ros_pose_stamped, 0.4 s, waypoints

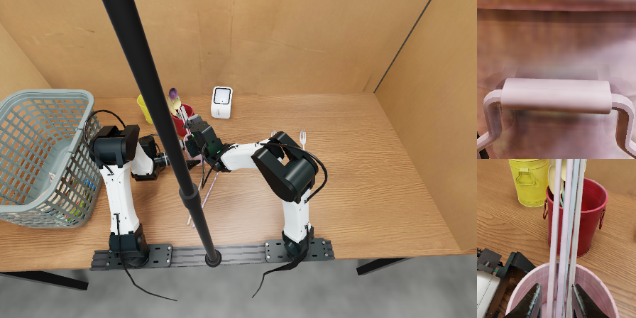R 393 89 141, 77 45 -45, 52 -85 2, 20. L 390 99 35, 32 -93 -14, -94 -33 2, 88. Camera -181 -49 852, 55 -3 -84, -4 -100 1
right_pose: {position: {x: 0.3928, y: 0.0886, z: 0.1412}, orientation: {x: -0.820, y: -0.234, z: -0.505, w: 0.133}}
right_gripper: {position: 0.0197}
left_pose: {position: {x: 0.3899, y: 0.0986, z: 0.0348}, orientation: {x: 0.620, y: -0.433, z: 0.529, w: 0.384}}
left_gripper: {position: 0.0882}

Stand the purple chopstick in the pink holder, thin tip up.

right_pose: {position: {x: 0.3495, y: 0.0698, z: 0.1694}, orientation: {x: -0.873, y: -0.155, z: -0.447, w: 0.117}}
right_gripper: {position: 0.0280}
left_pose: {position: {x: 0.3897, y: 0.0983, z: 0.0350}, orientation: {x: 0.618, y: -0.435, z: 0.527, w: 0.388}}
left_gripper: {position: 0.0824}
